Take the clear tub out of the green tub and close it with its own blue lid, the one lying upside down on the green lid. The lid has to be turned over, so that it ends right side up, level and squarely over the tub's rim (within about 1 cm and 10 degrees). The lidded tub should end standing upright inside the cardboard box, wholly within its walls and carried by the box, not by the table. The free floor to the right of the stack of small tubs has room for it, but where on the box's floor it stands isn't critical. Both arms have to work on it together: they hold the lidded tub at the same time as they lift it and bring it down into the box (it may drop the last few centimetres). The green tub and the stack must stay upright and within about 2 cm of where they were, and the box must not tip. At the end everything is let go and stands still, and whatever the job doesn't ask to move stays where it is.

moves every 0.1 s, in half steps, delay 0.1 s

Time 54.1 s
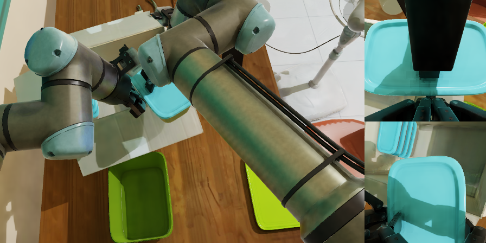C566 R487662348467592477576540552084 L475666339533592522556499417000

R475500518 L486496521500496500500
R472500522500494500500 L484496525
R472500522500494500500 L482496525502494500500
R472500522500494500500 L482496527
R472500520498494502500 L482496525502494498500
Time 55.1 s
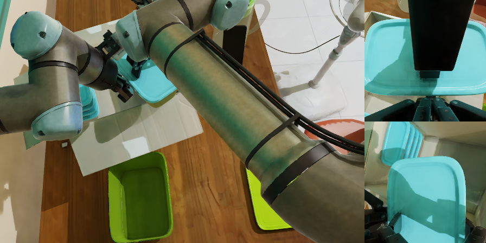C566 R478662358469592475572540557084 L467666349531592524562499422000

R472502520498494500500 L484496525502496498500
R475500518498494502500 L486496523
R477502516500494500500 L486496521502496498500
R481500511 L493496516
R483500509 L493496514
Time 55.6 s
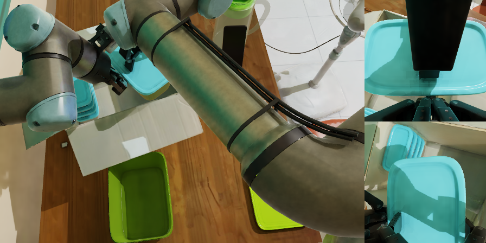C566 R474662363470592474569540560084 L463666353531592525565499424000

R483500509498498502500 L495496514502498500500
R481502511 L491496515
R483502509498496502500 L493496516502496500500
R483500509 L493494514
R485500507 L495494514
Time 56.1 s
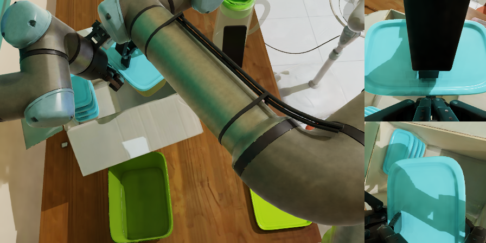C566 R471662366470592473568540561084 L460666356530592526567500425000

R485500507500498500500 L495496512500498498500
R486502505 L495496510
R486502503500496500500 L495496510
R488502503 L497496510
R490502503 L499496510
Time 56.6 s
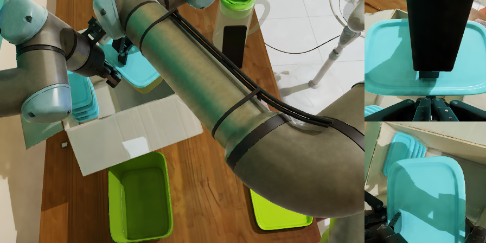C566 R469661368471592473567540562084 L459666358530592526568499426000

R490502503 L499496508502498500500
R490502501 L499496508
R490502501 L500496506
R490502499498498500500 L500496506
R490500501 L500496506
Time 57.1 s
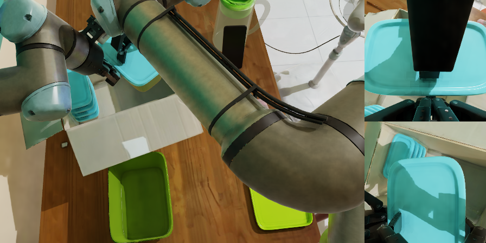C566 R468662369471592473567540563084 L458666359529592527569499427000

R490500501 L499496508
R490502501 L500496506
R490502501500498502500 L500496506
R490502499 L500496506500498498500
R490500501 L499496508
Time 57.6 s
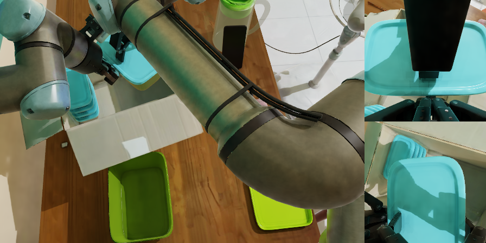C566 R468662370471592473567540563084 L457666359529592527569499427000

R490500501498498500500 L499496508
R490500501 L500496506
R492502499 L502496504
R492502497 L502496504
R494502498 L504496502
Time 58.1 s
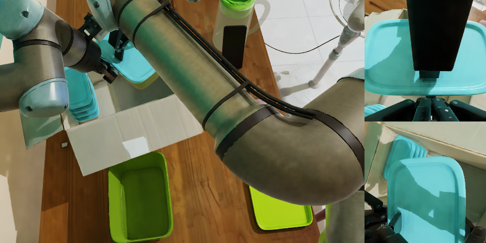C566 R467662371471592472566540563084 L456666360529592527569499428000

R494502498 L504496502
R494502496 L504496502
R494502496 L504496502
R494502496 L504496502
R494500498 L504496502
R494512498 L504508504
R492524497 L504520504
R492534499 L502530506
R492536499 L502530504
R492536499 L504530506
R494532498 L504528504
R494532498 L504528504
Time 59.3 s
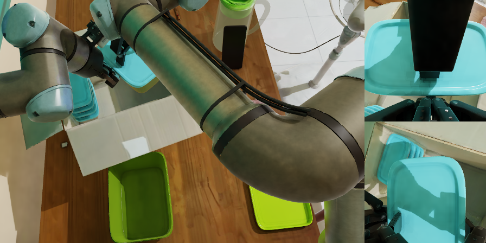C566 R467668371471592472566540564084 L456673361529592527569499428000

R494534498 L504528504
R492536497 L504532504
R492536499 L504530504
R492534497 L504530504
R492532497 L504528504
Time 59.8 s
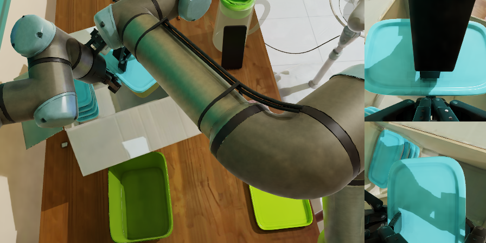C566 R466676372471592472566540564084 L456680362529592527569499428000

R494532496 L504528504
R494532496 L504528502
R494534496 L504530502
R492536495 L504530502
R492536495 L504530502
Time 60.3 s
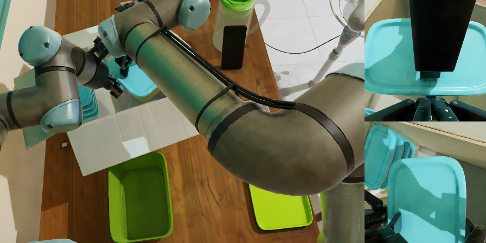C566 R466683372471592472566540564084 L456687362529592527569499428000

R494532496 L504528502
R494532496 L504528502
R494534496 L504528502
R494536496 L504530502
R494536496 L504530502
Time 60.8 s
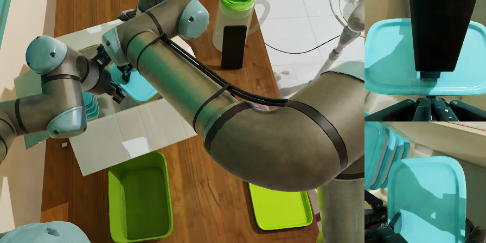C566 R466690372471592472566540564084 L456694362529592527569499428000

R494536496 L504530502
R494532496 L504528502
R494532496 L504528502
R494532496 L504528502
R494534496 L504530502
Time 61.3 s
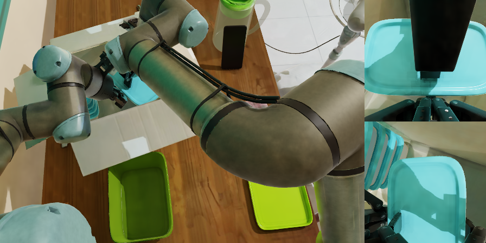C566 R466697372471592472566540564084 L456701362529592527569499428000

R494532496 L504528502
R494530496 L504526502
R494528496 L504522502
R494524496 L504518502
R494522496 L504516502
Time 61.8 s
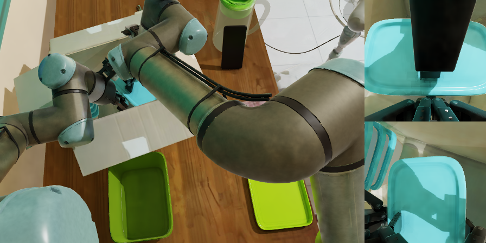C566 R466703372471592472566540564084 L456708362529592527569499428000

R494520496 L504514502
R494520494 L504514500
R494518494 L504512502
R494516496 L504512502
R494516496 L504510502
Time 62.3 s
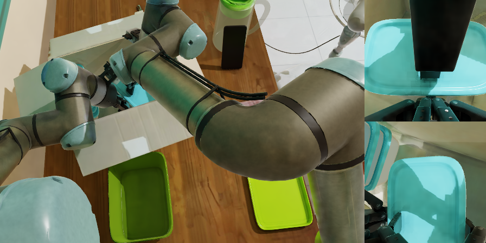C566 R466707372471592472566540564084 L456711362529592527569499428000

R494514496 L504508502
R494512496 L504508502
R494512496 L504508502
R494512496 L504506502
R494510496 L504504502
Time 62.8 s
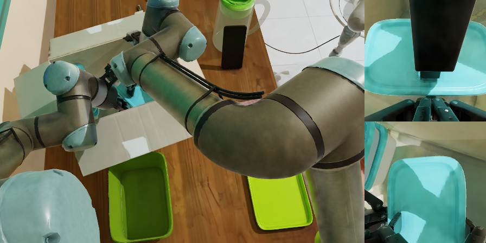C566 R466709372471592472566540564084 L456714362529592527569499428000

R494508496 L504504502
R494508494 L504504502
R494508494 L504504502
R494508496 L504504502
R494508496 L504502502
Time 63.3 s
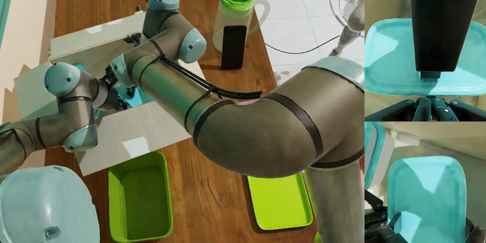C566 R466711372471592472566540564084 L456715362529592527569499428000

R494508496 L504502502
R494508496 L504502502
R494508496 L504504502
R494508496 L504504502
R494508496 L504504502
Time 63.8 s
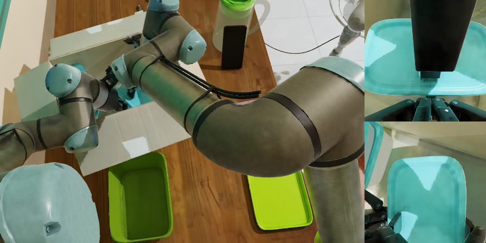C566 R466712372471592472566540564084 L456716362529592527569499428000

R494508496 L504502502
R494506496 L504500502
R494504496 L504498502
R494504496 L504498502
R494504494 L504498502
R494502494 L504498502
R494502494 L504498502
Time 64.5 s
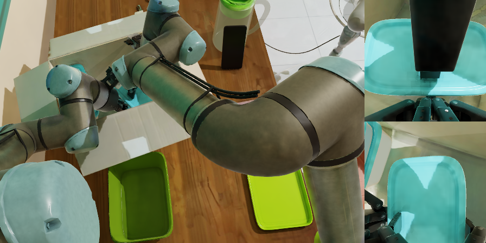C566 R466713372471592472566540564084 L456717362529592527569499428000

R494502496 L504496502
R494502496 L504496502
R496498496500500500505 L500494500
R496494498500500500505 L498490496
R500484500504500494500 L492478493498500504500
R505474508511500489500 L487470491493500508500
R507464511517500483500 L482460493491500509500
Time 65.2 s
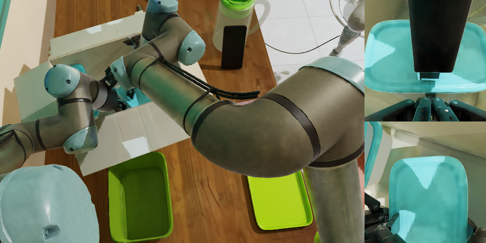C566 R466712372473593473567538564088 L455715361528592526569499428000

R507460511517500483500 L484458493491500509500
R506434506513500487500 L488434495493500508500
R506412504507500492500 L490412497496500506500
R502388504 L494390500
R500386504 L496386502
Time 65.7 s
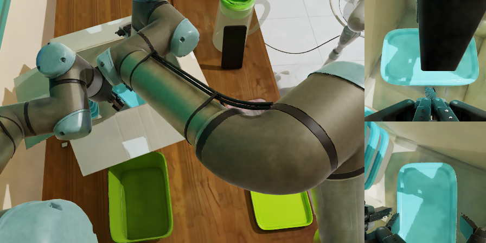C566 R468698374483597482570525567088 L452701359523595521569499428000

R500384502 L496382502
R500386502 L496382502
R502386502 L496382502
R502384504 L496382502
R502426502 L498424502
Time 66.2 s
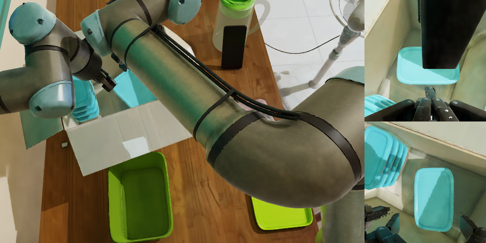C566 R468673374483597482570525567088 L451675360523595520569499428000

R500466502 L498466502
hold
hold
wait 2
L500500500500500500540
L500500500500500500540
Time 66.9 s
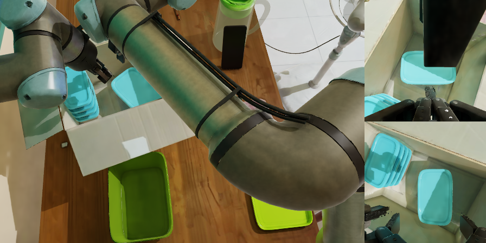C566 R468666374483597483570525567088 L451668360523595521569499428000

L500500500500500500540
L500500500500500500540
L500500500500500500540
L500500500500500500540
L500500500500500500537
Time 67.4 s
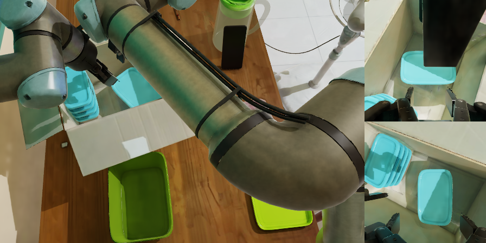C566 R468666374483597483570524567088 L451668360523595521569499428057

L500500500500500500525
L500500500500500500512
hold
hold
hold
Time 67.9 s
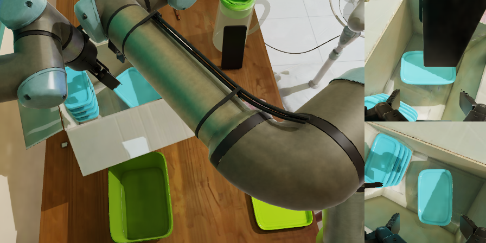C566 R468666374483597483570524567088 L451668360523595521569499428088

hold
hold
hold
hold
hold
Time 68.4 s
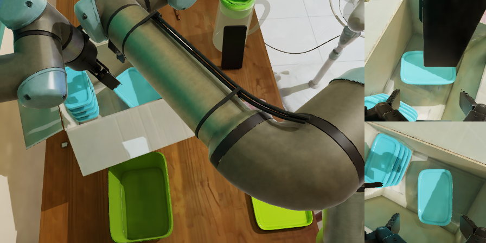C566 R468666374483597483570524567088 L451668360523595521569499428088

hold
hold
hold
hold
hold
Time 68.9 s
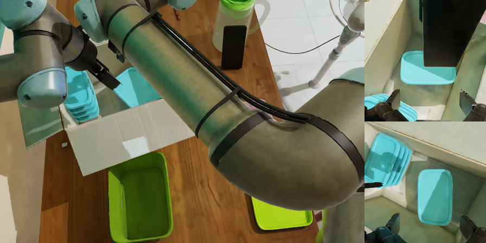C566 R468666374483597483570524567088 L451668360523595521569499428088

done
